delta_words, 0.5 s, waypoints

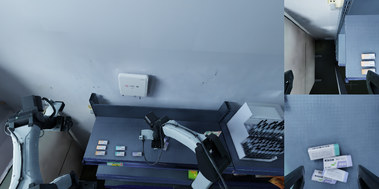R 108 823 363, -1 99 12, 5 -12 99, 71. L -387 637 367, 2 87 49, 100 1 -6, 98. Camera 887, 2 75 67, 100 -3 0

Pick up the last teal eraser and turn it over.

R right 1 up 6 near 6 tipnear 1 ccw 6 tipleft 3 open 1 L right 0 tipaway 0 open 1
